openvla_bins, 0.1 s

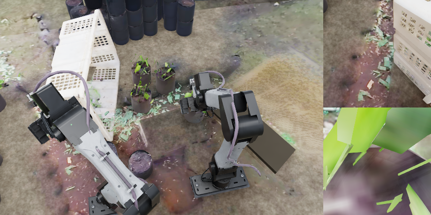R 150 -8 1211, -9 13 99, 98 -16 11, 93. L -315 32 827, -50 -2 87, 70 -60 39, 94. Camera 1084, 0 -56 -83

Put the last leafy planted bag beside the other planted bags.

128 128 129 128 128 128 255 128 128 128 128 128 128 254
